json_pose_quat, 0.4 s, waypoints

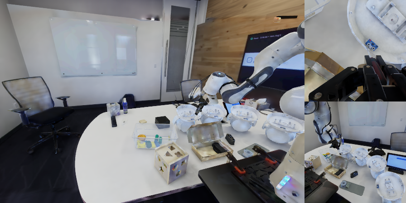R 571 36 253, 40 1 -92, 58 -77 25, 14. Camera -150 634 655, 89 -29 -35, -29 -96 3
{"arm": {"position": [0.571, 0.036, 0.253], "rotation": [0.065, 0.922, 0.331, 0.192], "gripper": 0.014}}

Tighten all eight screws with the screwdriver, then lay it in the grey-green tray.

{"arm": {"position": [0.578, 0.037, 0.255], "rotation": [0.075, 0.921, 0.331, 0.194], "gripper": 0.000}}
